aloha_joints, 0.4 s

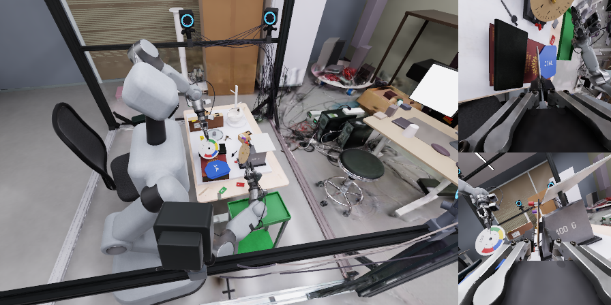R joints -36 69 -22 67 59 5 -56, 453 157 112, 12 98 16, 90 -4 -43, 23. L joints 50 41 25 -117 -120 41 36, 230 355 185, 11 -57 -81, 15 -80 58, 3. Camera 126 -650 1070, 17 68 -71, 97 -23 1
[0.875, 0.712, 0.441, -2.045, -2.101, 0.708, 0.631, 0.03, -0.625, 1.209, -0.386, 1.169, 1.036, 0.083, -0.969, 0.23]

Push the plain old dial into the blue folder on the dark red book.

[0.884, 0.711, 0.437, -2.039, -2.104, 0.711, 0.631, 0.00, -0.621, 1.221, -0.390, 1.169, 1.034, 0.081, -0.957, 0.24]
